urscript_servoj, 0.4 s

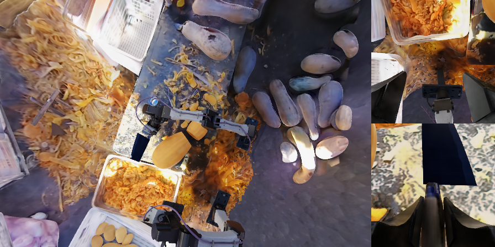R joints 12 157 140 -39 -56 -56, 570 -3 38, 14 88 -46, 99 -11 9, 30. L joints 12 86 109 -87 5 10, 276 304 298, 45 1 -89, 2 -100 0, 87. Camera 328 -4 1307, 5 -12 -99, -92 -39 0
servoj([0.2068, 2.7379, 2.4487, -0.6796, -0.9700, -0.9774]) # right
rq_move(167) # right
servoj([0.2133, 1.5064, 1.9059, -1.5143, 0.0838, 0.1768]) # left
rq_move(0) # left

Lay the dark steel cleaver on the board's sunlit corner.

servoj([0.2168, 2.7412, 2.3870, -0.7237, -0.9668, -0.9893]) # right
rq_move(102) # right
